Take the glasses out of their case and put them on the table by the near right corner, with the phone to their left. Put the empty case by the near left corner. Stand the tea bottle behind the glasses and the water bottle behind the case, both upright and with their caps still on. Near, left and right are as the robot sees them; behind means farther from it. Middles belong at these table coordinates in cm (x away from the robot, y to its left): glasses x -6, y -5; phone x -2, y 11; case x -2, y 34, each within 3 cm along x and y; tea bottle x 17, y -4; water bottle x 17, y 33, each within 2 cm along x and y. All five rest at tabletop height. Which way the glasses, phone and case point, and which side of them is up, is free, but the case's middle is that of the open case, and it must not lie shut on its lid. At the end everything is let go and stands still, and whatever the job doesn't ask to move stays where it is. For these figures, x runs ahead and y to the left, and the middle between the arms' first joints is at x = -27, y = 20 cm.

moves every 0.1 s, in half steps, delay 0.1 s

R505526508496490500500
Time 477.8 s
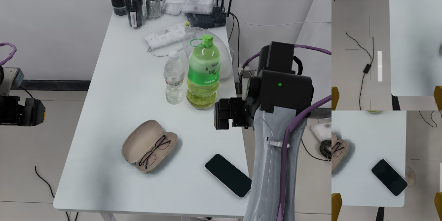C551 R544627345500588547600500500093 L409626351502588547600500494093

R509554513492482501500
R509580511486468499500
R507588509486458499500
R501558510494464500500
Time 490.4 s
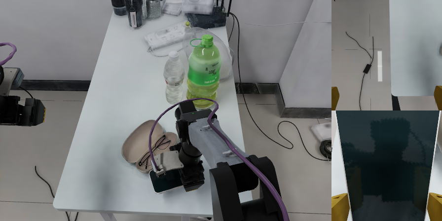C551 R506684338482598497466496594074 L409626351502588547600500494093

R495560492498486494500
R500550494498488494500
R502540498498492496500
R506536498498494496500
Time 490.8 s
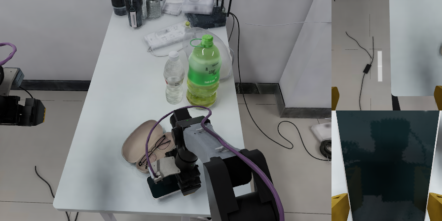C551 R504690337482598496462496593074 L409626351502588547600500494093

R509536493496494494500
R509536489494494495500
R509530489494494495500
R511528485494496495500
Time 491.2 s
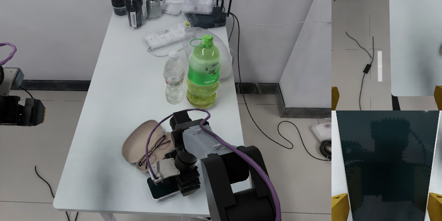C551 R504693338482598497462496592074 L409626351502588547600500494093

R512528481492496495500
R512530479490496495500
R512524481492496495500
R511520485492496495500
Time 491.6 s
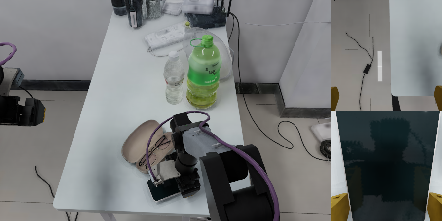C551 R504696337482598496462497592074 L409626351502588547600500494093

R511516485494496495500
R511514487494496495500
R511514487494496495500
R511514485492496495500
R511514485492496495500
R511514485492496495500
R511514485492496495500
R511514485492496495500
R511512487494496495500
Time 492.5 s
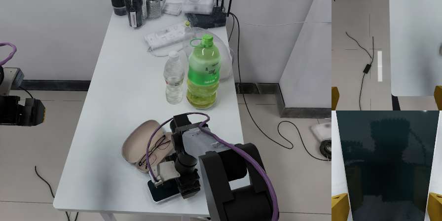C551 R504696337482598495461498592074 L409626351502588547600500494093

R509508489496496496500
R507504489
R505504490
R505504490
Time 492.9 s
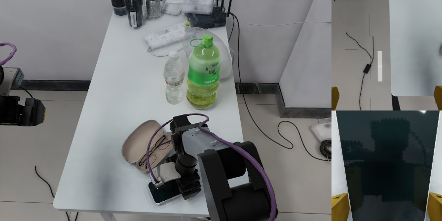C551 R505697337484598494460499592074 L409626351502588547600500494093

R505502492
R505502492
R505502492
R505502492
R505502492
R505502492
R505502494
R504500496
R502500496
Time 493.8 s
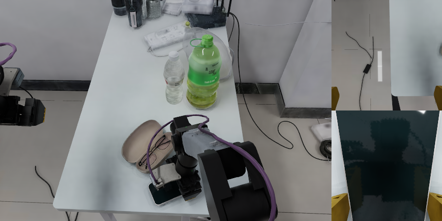C551 R505698336484599493459499591074 L409626351502588547600500494093

R502500496
R502500496
R502500496
R502500496
R502500496
R502500496
R502500496
R502500496
R500482502500502500520
R499464506504502500520
R500462502502502500512
R500462502502502500500
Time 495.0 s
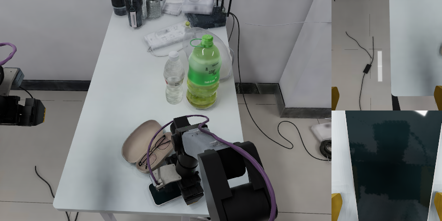C551 R505697335485598491459502591093 L409626351502588547600500494093

R500438504
R500416504
R511402509506516503500 L500498500504500500500
R521404506506530505500 L500494500506500501500
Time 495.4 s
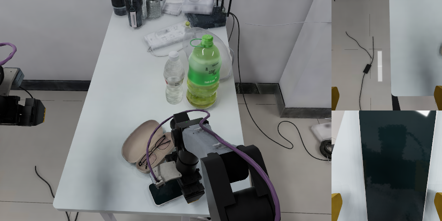C551 R505689335485598492460502591093 L409627351502588547600500494093

R532420501502544506500 L500494502506500501500
R532430499501552508500 L500488504510500501500
R528432502501554512500 L523500508508506501500
R525430506503556514500 L549514510504510502500
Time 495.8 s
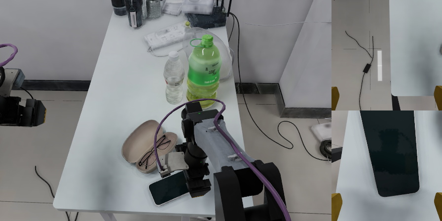C551 R512680335483598495481501598093 L409628351502588547600501494093

R519434508505550514500 L565530515500514502500
R513440509505544512500 L566540519496512500500
R509446507505538512500 L558544521494508500500
R505454508505530510500 L542532521
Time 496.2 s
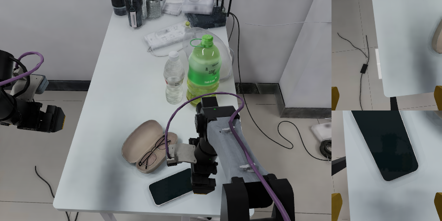C551 R517674335479598499503502600093 L421635352508591542598500482093

R507454509507530511500 L546536520496504502500
R509450509509532511500 L554540518496506502500
R513446511511536511500 L568546516494510502500
R507450511511530509500 L549536516496504500500
